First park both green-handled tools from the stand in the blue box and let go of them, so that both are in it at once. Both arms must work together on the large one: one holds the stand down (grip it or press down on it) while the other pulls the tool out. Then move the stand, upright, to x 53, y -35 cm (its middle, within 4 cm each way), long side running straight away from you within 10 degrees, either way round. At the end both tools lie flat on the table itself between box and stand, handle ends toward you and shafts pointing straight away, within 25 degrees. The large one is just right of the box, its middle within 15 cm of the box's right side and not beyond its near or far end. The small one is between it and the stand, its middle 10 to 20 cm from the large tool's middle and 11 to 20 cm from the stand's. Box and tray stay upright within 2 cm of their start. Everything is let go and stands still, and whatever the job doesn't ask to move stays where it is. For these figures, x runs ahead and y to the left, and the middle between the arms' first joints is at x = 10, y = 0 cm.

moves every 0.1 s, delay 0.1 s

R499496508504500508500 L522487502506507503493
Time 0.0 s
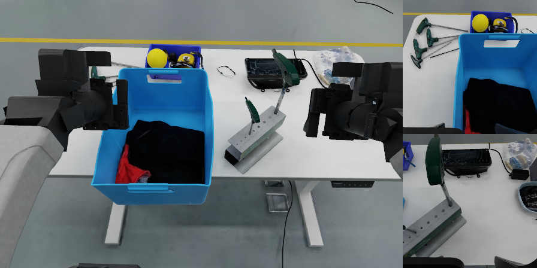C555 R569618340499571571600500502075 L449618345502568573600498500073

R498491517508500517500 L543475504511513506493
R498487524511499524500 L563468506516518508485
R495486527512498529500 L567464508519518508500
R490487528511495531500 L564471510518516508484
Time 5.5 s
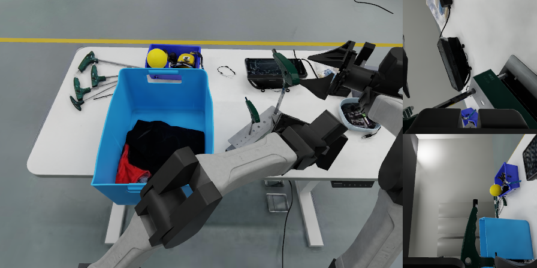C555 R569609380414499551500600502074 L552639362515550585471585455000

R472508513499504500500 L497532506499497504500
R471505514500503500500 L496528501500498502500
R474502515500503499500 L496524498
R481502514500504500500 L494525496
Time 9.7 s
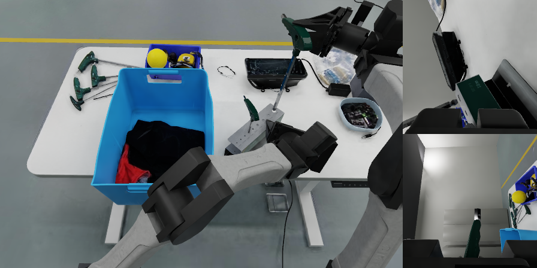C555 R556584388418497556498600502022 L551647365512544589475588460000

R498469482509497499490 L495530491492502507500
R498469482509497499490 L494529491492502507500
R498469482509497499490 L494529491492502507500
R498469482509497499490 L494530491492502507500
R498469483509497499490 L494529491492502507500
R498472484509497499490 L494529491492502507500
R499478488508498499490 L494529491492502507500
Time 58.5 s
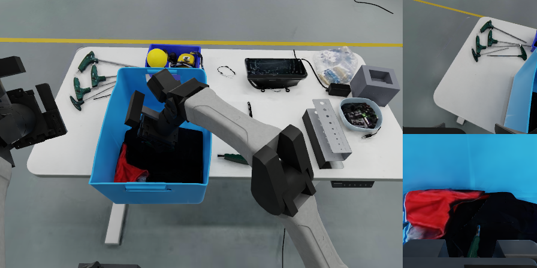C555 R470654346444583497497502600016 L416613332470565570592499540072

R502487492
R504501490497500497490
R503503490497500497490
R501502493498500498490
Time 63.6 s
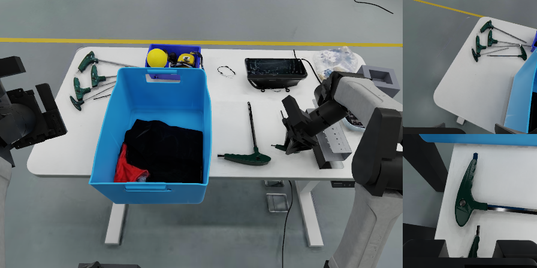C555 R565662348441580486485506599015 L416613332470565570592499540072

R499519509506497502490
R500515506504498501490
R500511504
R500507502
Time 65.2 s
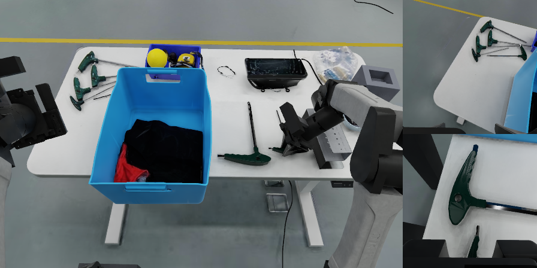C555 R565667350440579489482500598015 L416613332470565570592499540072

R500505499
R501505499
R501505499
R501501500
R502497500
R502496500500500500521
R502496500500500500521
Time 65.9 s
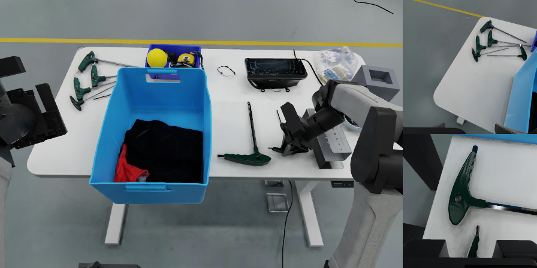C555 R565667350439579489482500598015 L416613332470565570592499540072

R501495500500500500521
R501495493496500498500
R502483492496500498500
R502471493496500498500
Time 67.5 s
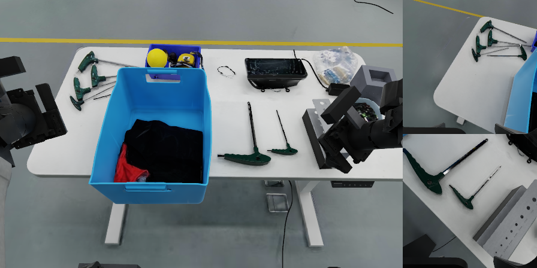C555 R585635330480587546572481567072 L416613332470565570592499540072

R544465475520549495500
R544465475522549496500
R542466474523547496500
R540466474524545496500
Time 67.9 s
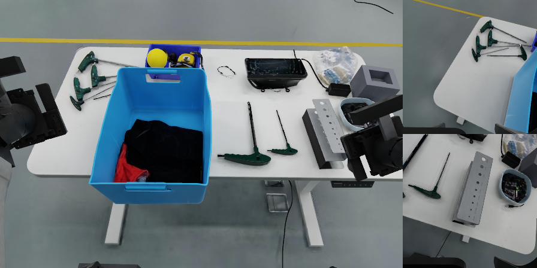C555 R596629322509578562592470525073 L416613332470565570592499540072

R528472484518532497500
R518478492513521498500
R509483498508511499500
R505487498506507499500
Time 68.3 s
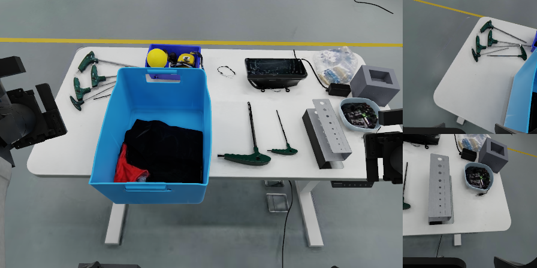C555 R603625318529569566594466494073 L416613332470565570592499540072

R504488497505505499500
R503488497505504499500
R503489497504504498500
R503489497504504498500
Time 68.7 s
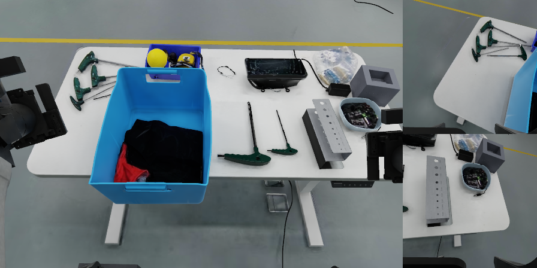C555 R604625318530569566594467491073 L416613332470565570592499540072

R503489498504503498500
R502489498504503499500
R502489498504503499500
R502489498504503499500
R502489498504503499500
R502489498504503499500
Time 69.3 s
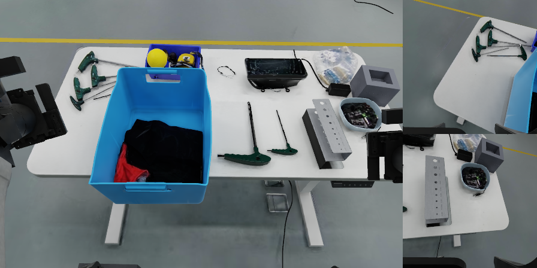C555 R604625318531568566594466491073 L416613332470565570592499540072

R502489498504503498500
R502489498503502498500
R501491499503501498500
R501494500
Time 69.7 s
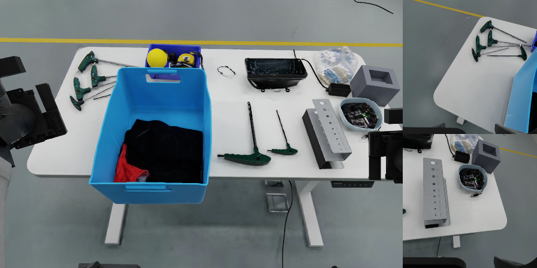C555 R604623318533567567593466488073 L416613332470565570592499540072

R501494500
R501494500
R500495500
R500495500
R500495500
R500495499
R500495500
R500495500
R500497500
R500497500
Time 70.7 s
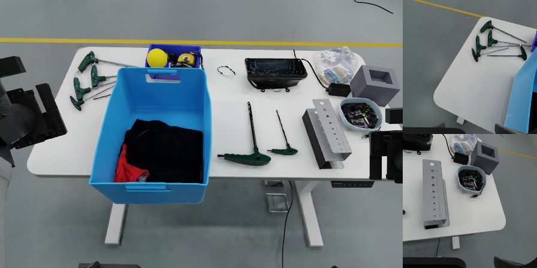C555 R604623318533566567593466488073 L416613332470565570592499540072

R500497500
R500497500
R500497500
R500497500
R500498500
R500498501
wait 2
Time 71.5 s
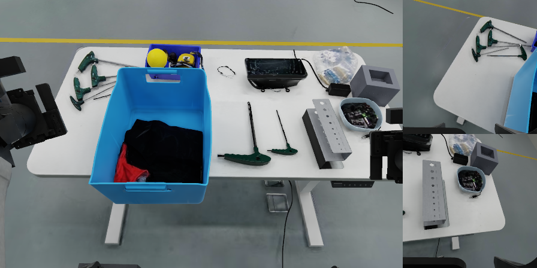C555 R604622318534566567593465487073 L416613332470565570592499540072

hold
hold
hold
hold
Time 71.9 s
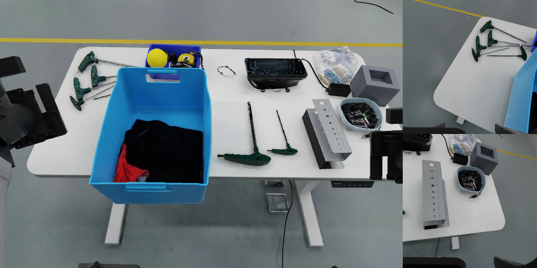C555 R604622318534566567593465487073 L416613332470565570592499540072

done
